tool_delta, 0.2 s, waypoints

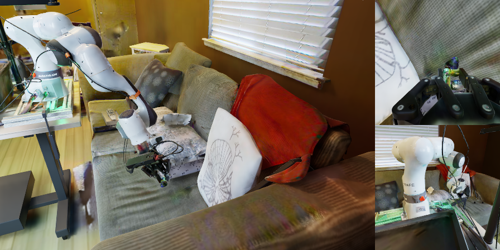R -109 739 830, 40 91 -10, -89 41 18, 37. Camera 424, 0 48 87, 100 0 0

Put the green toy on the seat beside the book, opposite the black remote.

R501501488500500500487
